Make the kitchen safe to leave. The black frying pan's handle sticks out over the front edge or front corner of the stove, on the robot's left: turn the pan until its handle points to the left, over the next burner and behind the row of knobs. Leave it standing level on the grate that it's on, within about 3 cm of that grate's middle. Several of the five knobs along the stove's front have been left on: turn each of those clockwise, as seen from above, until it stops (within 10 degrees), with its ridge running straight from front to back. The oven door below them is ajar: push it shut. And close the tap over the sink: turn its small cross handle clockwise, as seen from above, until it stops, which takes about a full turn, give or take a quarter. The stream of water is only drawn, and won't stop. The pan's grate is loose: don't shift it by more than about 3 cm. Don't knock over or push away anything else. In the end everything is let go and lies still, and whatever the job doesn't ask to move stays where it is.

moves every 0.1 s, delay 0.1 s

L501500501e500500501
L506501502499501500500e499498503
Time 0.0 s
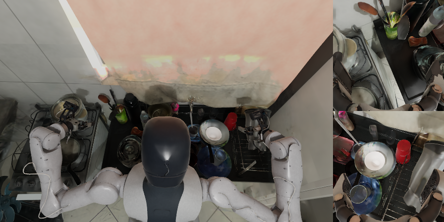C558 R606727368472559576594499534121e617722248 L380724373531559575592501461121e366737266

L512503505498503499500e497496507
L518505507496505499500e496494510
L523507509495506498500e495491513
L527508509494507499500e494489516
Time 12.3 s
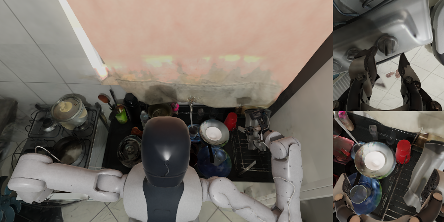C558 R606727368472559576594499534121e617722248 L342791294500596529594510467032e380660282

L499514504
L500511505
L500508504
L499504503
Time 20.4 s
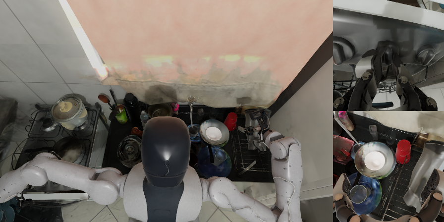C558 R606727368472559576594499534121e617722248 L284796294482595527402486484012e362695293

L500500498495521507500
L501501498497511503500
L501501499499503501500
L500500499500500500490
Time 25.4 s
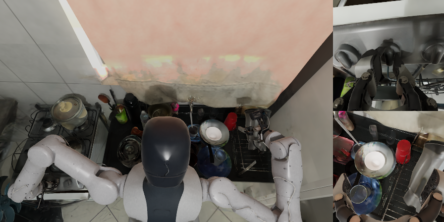C558 R606727368472559576594499534121e617722248 L322796295498596528400497504015e372683310

L500489468498499500514
L501498454
L502514441498495500475e482538491
L502525437499491501475e477530473
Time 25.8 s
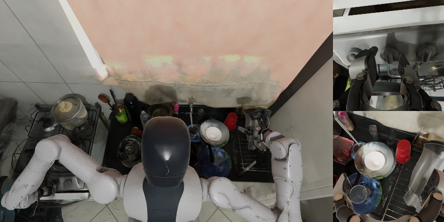C558 R606727368472559576594499534121e617722248 L322794281497596528400496504022e369693312

L503539443501482503485
L502549452503476505500
L504555462504474504500
L504557468504474504500
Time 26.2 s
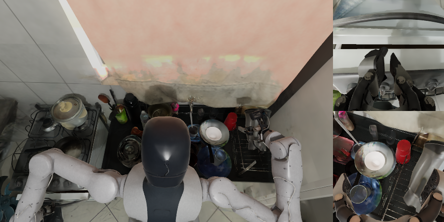C558 R606727368472559576594499534121e617722248 L323812259482595526404489474003e362702298

L503555484504482504500
L504553496504489502500
L502550508503494500500
L501549513502497500500
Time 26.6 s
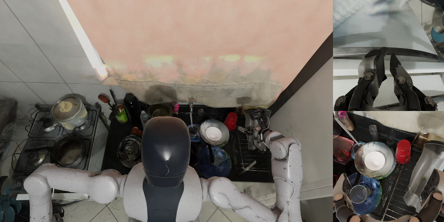C558 R606727368472559576594499534121e617722248 L323833254473593524411485457003e359709284

L501529513
L502510508
L501502502
L502501501
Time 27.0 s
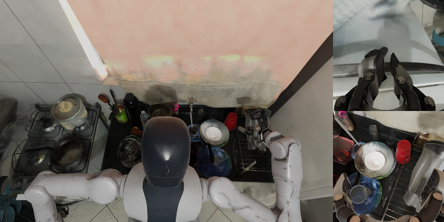C558 R606727368472559576594499534121e617722248 L322840257473593525411485457003e359713278

L503501501
L503501501
L502501501
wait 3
L500500504
L500500508
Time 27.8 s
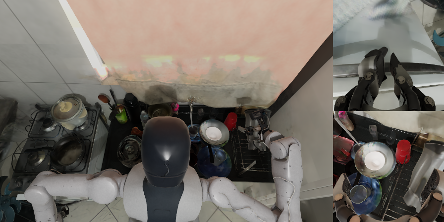C558 R606727368472559576594499534121e617722248 L323840258473593525411486456003e359713278

L499500511
L498499512
L498499512
L498499512
